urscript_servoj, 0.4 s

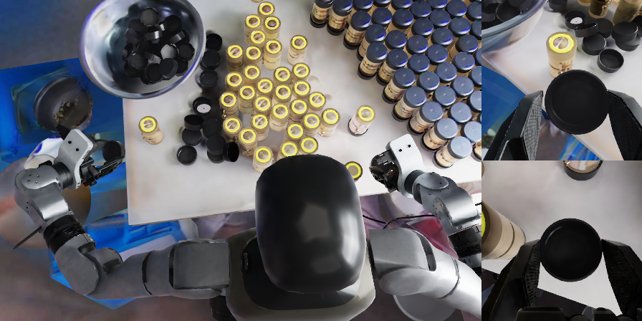R joints 21 -58 -14 -33 52 49 10, 208 -227 54, 57 26 -78, 39 -92 -2, 46. L joints -4 66 21 32 -26 3 -84, 248 328 123, 56 -60 -57, -72 -69 2, 46. Camera -40 78 949, 29 -1 -96, -5 -100 -1
servoj([0.3661, -1.0060, -0.2357, -0.5778, 0.9140, 0.8540, 0.1745]) # right
rq_move(114) # right
servoj([-0.0773, 1.1538, 0.3702, 0.5616, -0.4596, 0.0529, -1.4620]) # left
rq_move(114) # left

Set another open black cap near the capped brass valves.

servoj([0.3406, -0.9701, -0.1112, -0.4761, 0.7949, 0.7562, 0.2006]) # right
rq_move(152) # right
rq_move(152) # left
